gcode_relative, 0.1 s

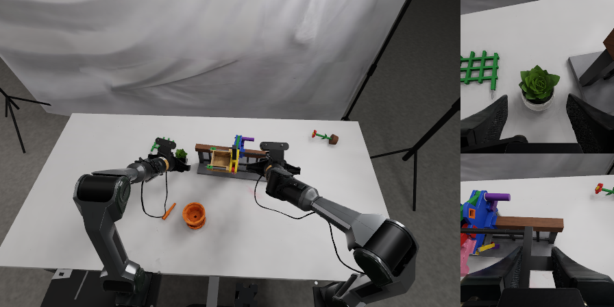R 372 -95 192, 72 -1 -69, -3 -100 -1, 33. L 452 256 65, 68 -19 -71, -26 -97 0, 70. Camera -98 10 910, 57 4 -82, 6 -100 0

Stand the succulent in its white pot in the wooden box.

T1 G91 G1 X0.0 Y0.0 Z0.0 A0.0 B0.0 C0.0 S19.0
T2 G91 G1 X2.6 Y0.4 Z-2.5 A0.0 B0.0 C0.0 S69.6
